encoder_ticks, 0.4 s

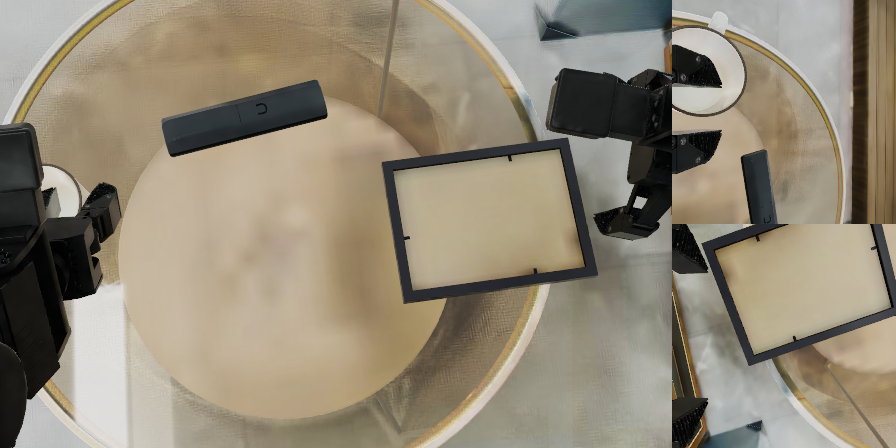R joints -28 -52 54 -111 5 62 46, 406 -272 67, 18 10 -98, 93 -33 14, 77. L joints 6 15 1 -123 30 72 16, 436 246 104, 62 -2 -79, -4 -100 0, 9. Camera 160 39 920, 26 -4 -97, -14 -99 0
1727,1453,2659,785,2109,2753,2573,77,2115,2218,2061,649,2385,2864,2232,9

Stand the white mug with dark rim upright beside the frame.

1629,1461,2805,844,2197,2704,2681,71,2102,2255,2034,724,2418,2791,2243,0
